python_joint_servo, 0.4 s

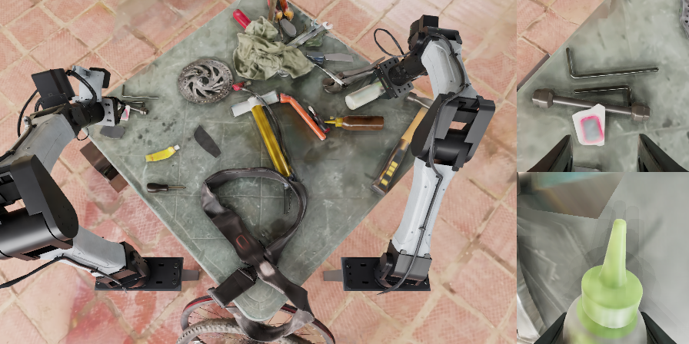R joints -9 145 129 -67 -18 50, 516 -338 35, 15 28 -95, -83 -49 -28, 42. L joints 19 99 62 -16 19 20, 425 394 101, 64 -12 -76, -14 -99 4, 43. Camera -11 6 828, 32 0 -95, 0 -100 0
right.servo_j([-0.160, 2.530, 2.248, -1.176, -0.306, 0.874])
right.gripper.move(0.042)
left.servo_j([0.338, 1.726, 1.074, -0.279, 0.334, 0.343])
left.gripper.move(0.043)

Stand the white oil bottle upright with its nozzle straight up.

right.servo_j([-0.024, 2.173, 1.883, -0.858, 0.113, 0.852])
right.gripper.move(0.000)
left.servo_j([0.331, 1.664, 1.122, -0.280, 0.377, 0.368])
left.gripper.move(0.044)
